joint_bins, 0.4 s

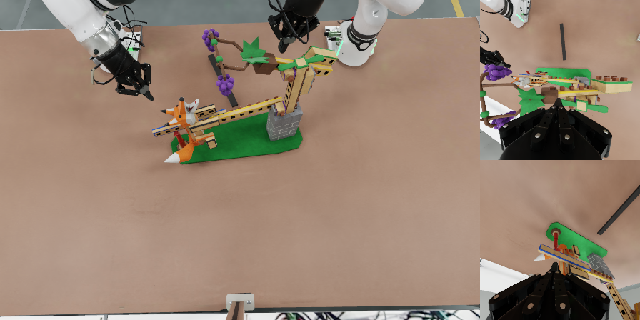R joints -21 -52 49 -154 69 126 119, 375 -254 292, 31 39 -87, -74 67 4, 0. L joints -51 -16 5 -110 -5 108 121, 360 135 475, 7 -24 -97, -24 94 -25, 1. Camera 867 30 1046, -34 -1 -94, 2 100 -2

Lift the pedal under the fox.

104 131 164 139 135 144 173 1 128 128 128 128 128 128 128 0
